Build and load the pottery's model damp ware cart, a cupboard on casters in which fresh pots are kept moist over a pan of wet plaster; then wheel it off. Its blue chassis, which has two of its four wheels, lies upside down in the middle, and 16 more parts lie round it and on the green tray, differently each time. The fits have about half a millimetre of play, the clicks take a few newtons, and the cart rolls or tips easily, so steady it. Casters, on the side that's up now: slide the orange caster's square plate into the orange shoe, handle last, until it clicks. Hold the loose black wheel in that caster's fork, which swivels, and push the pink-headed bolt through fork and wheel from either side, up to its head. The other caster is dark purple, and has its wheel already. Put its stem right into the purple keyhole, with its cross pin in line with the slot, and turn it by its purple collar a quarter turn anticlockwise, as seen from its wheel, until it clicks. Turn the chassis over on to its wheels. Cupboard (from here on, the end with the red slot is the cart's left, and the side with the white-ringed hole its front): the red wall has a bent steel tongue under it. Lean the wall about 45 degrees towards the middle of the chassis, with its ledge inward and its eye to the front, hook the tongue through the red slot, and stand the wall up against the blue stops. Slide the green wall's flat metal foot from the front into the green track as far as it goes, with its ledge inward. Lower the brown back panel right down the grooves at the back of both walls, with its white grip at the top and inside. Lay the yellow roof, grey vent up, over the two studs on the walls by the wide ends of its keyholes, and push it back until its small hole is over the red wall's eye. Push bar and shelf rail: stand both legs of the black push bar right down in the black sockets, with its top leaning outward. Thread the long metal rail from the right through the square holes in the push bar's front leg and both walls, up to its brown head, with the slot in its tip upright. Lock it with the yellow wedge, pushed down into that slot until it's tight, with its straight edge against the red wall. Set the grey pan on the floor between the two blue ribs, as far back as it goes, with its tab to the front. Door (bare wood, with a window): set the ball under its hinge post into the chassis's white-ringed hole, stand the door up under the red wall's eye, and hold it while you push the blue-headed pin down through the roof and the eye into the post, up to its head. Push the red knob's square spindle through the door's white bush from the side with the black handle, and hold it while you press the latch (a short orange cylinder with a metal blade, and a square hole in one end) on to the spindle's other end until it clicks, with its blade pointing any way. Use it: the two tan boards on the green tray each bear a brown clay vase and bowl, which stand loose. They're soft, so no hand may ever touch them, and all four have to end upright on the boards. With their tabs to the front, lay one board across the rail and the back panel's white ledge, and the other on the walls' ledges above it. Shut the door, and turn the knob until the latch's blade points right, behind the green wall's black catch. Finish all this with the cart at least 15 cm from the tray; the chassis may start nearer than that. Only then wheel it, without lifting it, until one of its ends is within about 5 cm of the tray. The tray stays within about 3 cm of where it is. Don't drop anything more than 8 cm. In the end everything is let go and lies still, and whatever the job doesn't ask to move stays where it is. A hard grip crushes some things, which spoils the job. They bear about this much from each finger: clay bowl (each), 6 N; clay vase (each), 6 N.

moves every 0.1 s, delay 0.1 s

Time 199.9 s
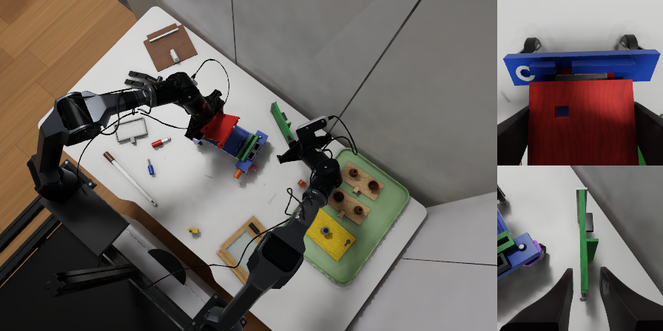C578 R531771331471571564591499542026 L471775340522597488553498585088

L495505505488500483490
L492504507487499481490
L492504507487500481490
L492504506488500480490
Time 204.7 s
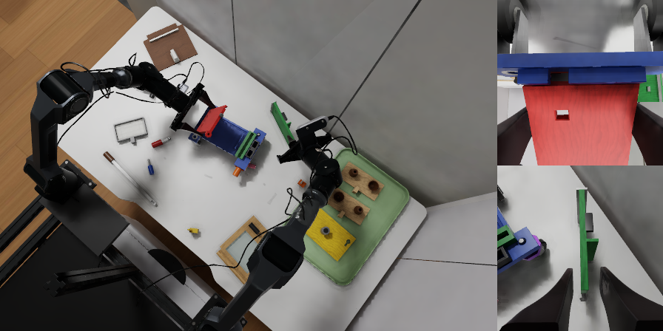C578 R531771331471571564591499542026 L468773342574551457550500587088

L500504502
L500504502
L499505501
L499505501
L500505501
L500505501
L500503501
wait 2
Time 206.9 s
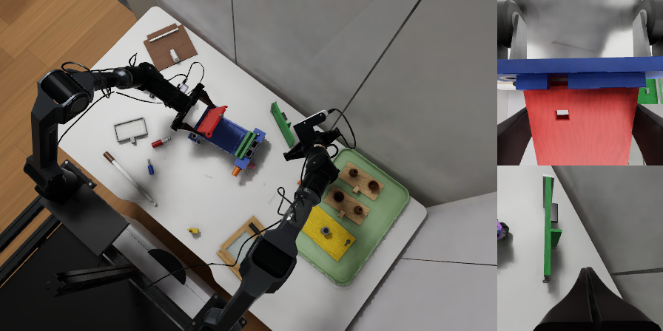C578 R542763331501578563588469537000 L468774343574552458550499587088

R529473502504505474500
R527470504505504474500
R523468507507503475500
R520466509509501475500
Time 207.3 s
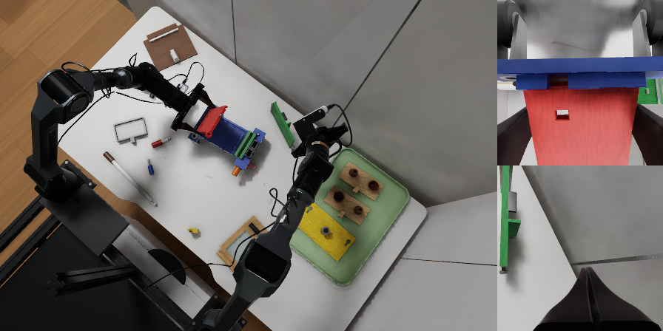C578 R550755332524572565578445532000 L468774343574552458550499587088

R513466511511499476500
R508466513512497476500
R499468516513494478500
R491469519513491479500
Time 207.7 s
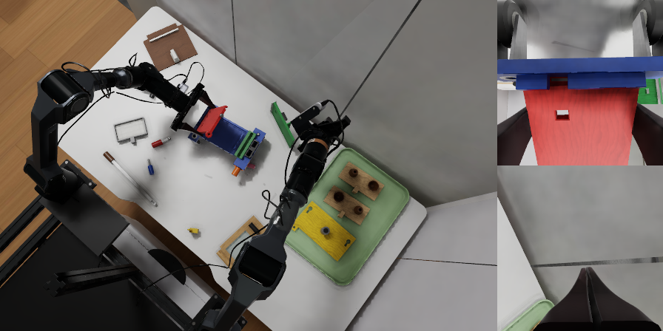C578 R554746336540557572561425526000 L468774343574552458550499587088

R480475521513486481500
R472480521513484484500
R463488519512481488500
R457495517510479491500
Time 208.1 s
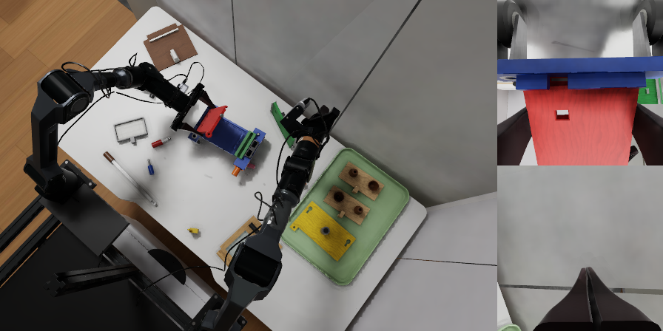C578 R548740342539539583542412522000 L468774343574552458550499587088

R464497512507483494500
R463501509506483497500
R460504507505482499500
R461506506504483500500
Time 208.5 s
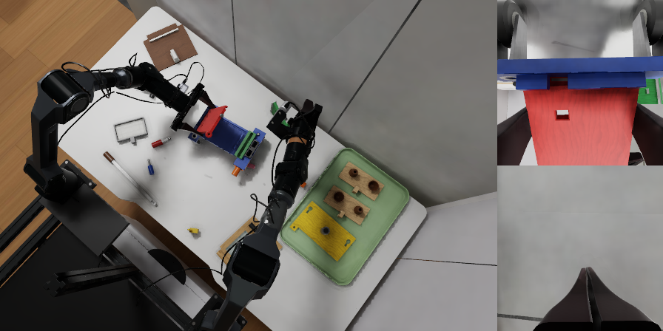C578 R539740346527531591533408522000 L468774343574552458550499587088

R457510504503482501500
R454512502502481502500
R457514500502482502500
R455516497500482503500
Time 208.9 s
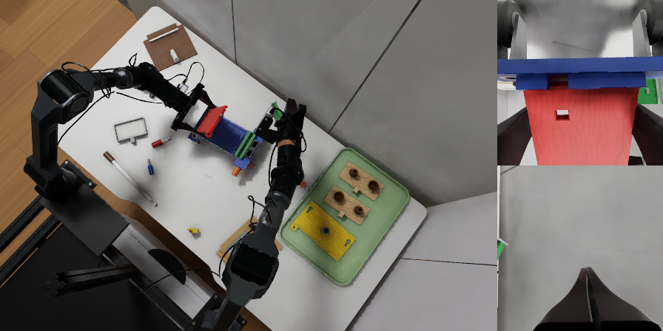C578 R525742347507527596529407524000 L468774343574552458550499587088

R454518495500482504500
R456519494499482505500
R455519491498482505500
R454520489497482506500
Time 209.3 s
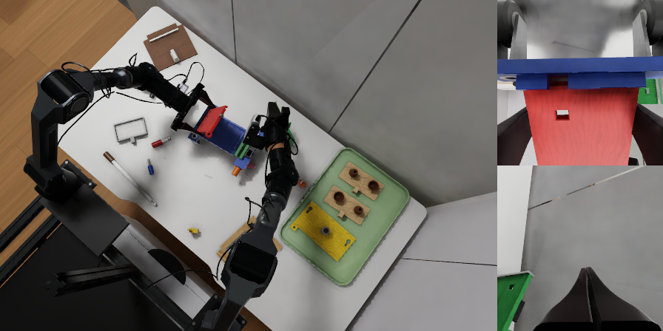C578 R512746346489527596527408529000 L468774343574552458550500587088

R456519488497483506500
R455519486496482507500
R455520483495482507500
R459519483495483507500
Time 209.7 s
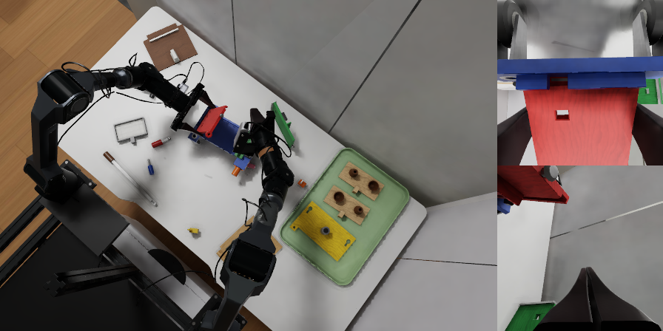C578 R500750343472528592527411536000 L468774343574552458550500587088

R461518483495484506500
R465516484495486506500
R469515485496488506500
R477513488496491505500
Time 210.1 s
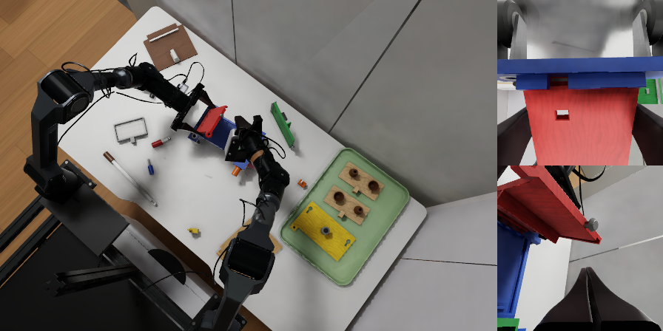C578 R489753338457530585526414543000 L468774343574552458550500587088

R480511491497493504500
R482510493497493503500
R482510493497494503500
R483510494497494503500
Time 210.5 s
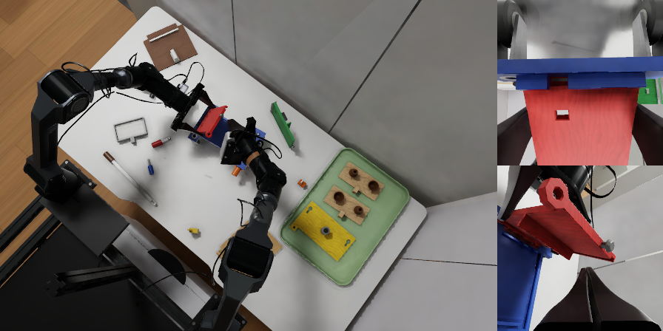C578 R484755337451530582525415546000 L468774343574552458550500587088

R486508494497495503500
R487507497498496503500
R488506500498497502500
R488505502499497502500
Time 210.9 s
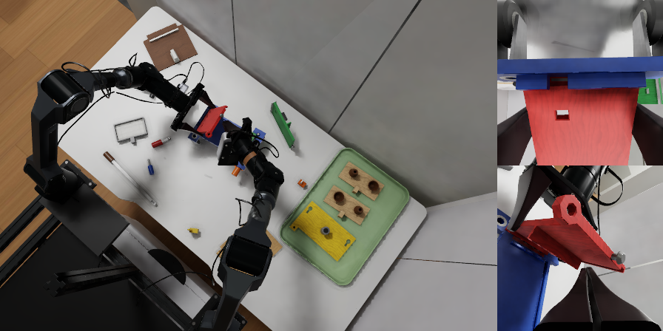C578 R481756336448531580525416549000 L468774343574552458550500587088

R491504502
R495503501
R497503500
R498502500
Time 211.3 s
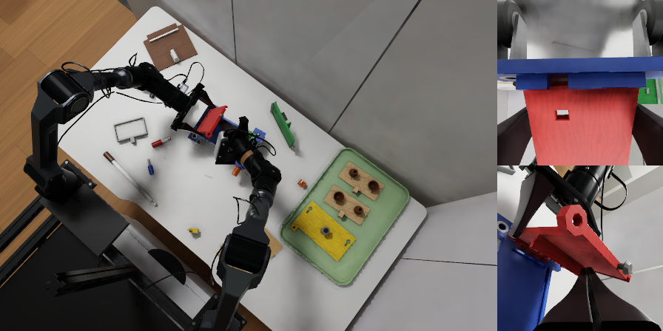C578 R479757337447531579525417549000 L468774343574552458550500587088

R497502499
R497503499
R497503499
R498503499
R497503499
R497503499
R498503499
R497503499
R497503499
R497503499
R498503499
R498503499
R498502499
R498501499
R498501499
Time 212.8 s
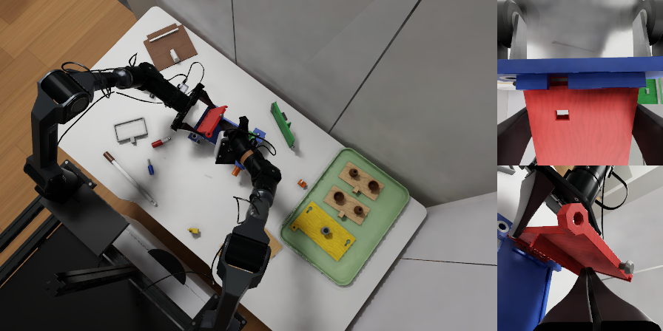C578 R479757337447531579525417550000 L468774343574552458550500587088

R498501499
R498500499
hold
hold
R494497501 L500502498
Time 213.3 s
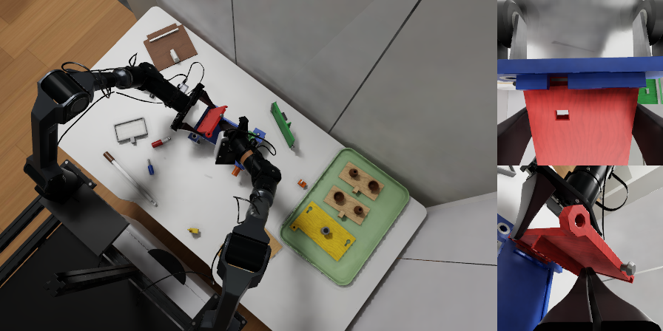C578 R478757337446530579526417550000 L468774343574552458550500587088

R489494503 L500502496
R483491505500499500500 L502501495500501500490
R480489507500499499500 L503500493
R478486508 L502500493
R475484509502497500500 L502500493
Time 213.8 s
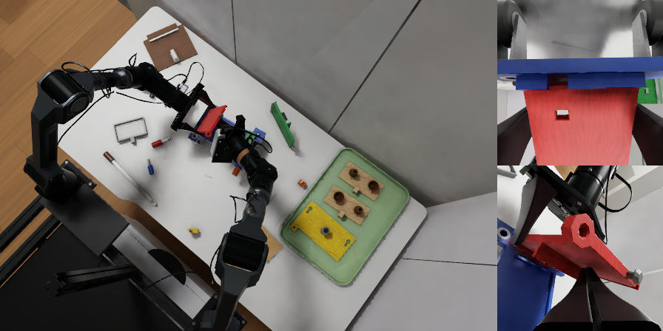C578 R476758338447533578526418552000 L468774343575552458549500587088

R472482509503496501500 L503500493
R471481508504496501500 L503500492
R470481506504495502500 L503500491
R471483506504496502500 L502501492
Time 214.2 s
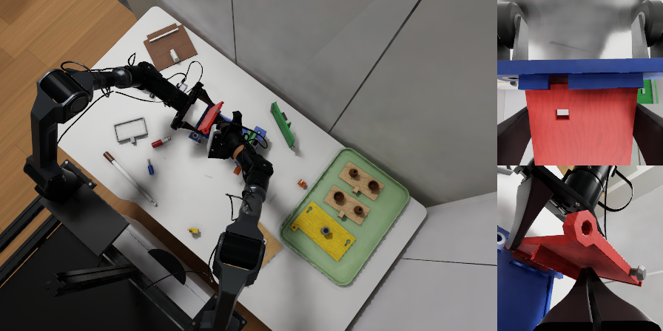C578 R475757340449535579525419552000 L468774344575552459548500588088

R472483507504496502500 L502501493
R473484506504496502500 L502501492
R474484504504495503500 L503501491
R476485502504495503500 L503501490
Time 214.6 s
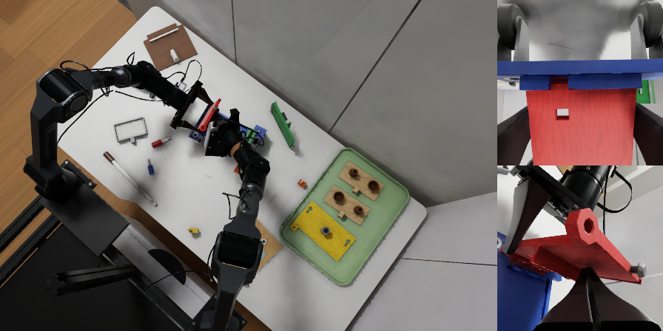C578 R473757342450535579525418552000 L467774345575552459547500588088

R479485502504496503500 L503501490
R482486502504496503500 L502502491500502501490
R484486502503497503500 L502502492
R484486502504497502500 L502502492
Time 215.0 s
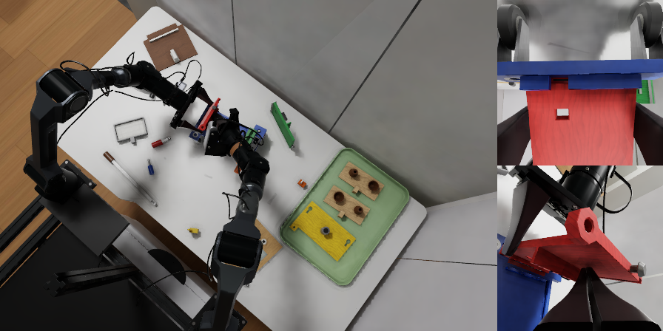C578 R473757342450535579525418552000 L467774345576552460547500588088

R484486502503497502500 L502502492
R484486502504496502500 L502502492
R484486502504497502500 L502502492
R484486502504497502500 L502502492
R484486501504496502500 L502502492
R484486501503496502500 L502502491
R484486501503496502500 L502502492
R484486501503497502500 L502502492
R487488501503497502500 L501500496500501500490
R490489500503497501500 L500499500500500500490
R490489500503497501500
R490489500503497501500
R490489500503497501500 L500499499500500500514
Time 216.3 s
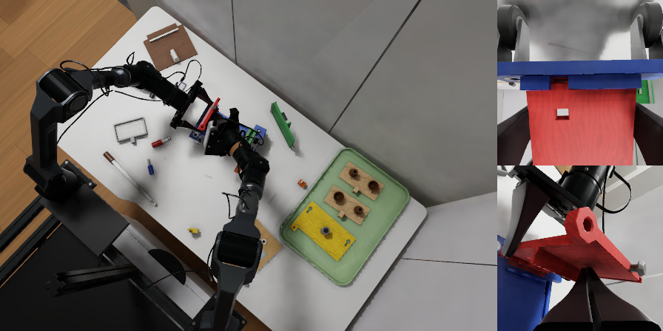C578 R473757342450535579526419552000 L467774345576552460547500588088

R489489500503497501500 L500499499500500500512
R490489500503497501500 L500500499500500500511
R498495500 L501495497
R507499501 L502490496
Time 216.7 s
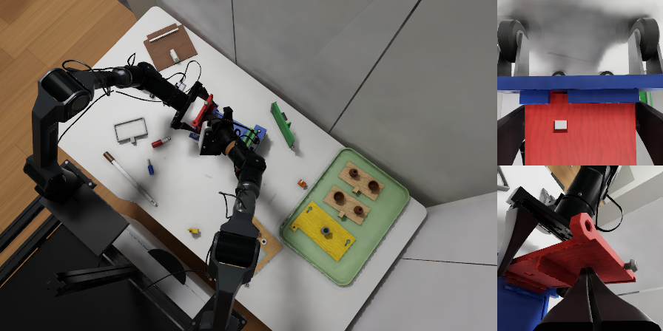C578 R468754342445531577525418551000 L467776346575554461546500589099

R510501501500503499500 L502489496
R508501503499503499500 L502489496
R506502504499504499500 L502489496
R505503505499504499500 L502489496
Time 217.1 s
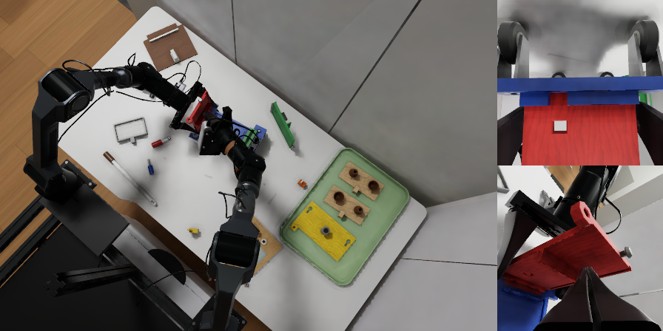C578 R467753342445531577525417551000 L467777346575554461546500589099

R504505506498504498500 L502490496
R506506507497505498500 L502490496
R507508507497506498500 L501491497
R507511506496505498500 L501493497
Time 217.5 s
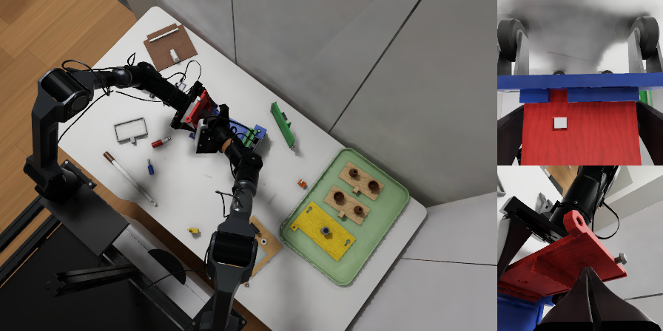C578 R465752343445530578525417550000 L467776346575553461547500588099

R507512506496505498500 L501493497
R506511507497505499500 L501493497
R504511506497505498500 L501494497
R505510505497504498500 L501494497
